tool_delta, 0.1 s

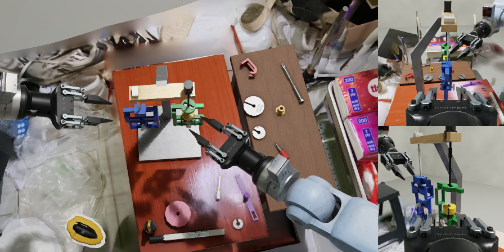R 21 1082 339, -74 26 62, 64 1 77, 38. L -176 1044 358, 87 50 6, 8 0 -100, 38. Camera 1352, 0 95 30, 100 0 0

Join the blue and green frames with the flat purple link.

R484512483514494492489 L500500500500500500499
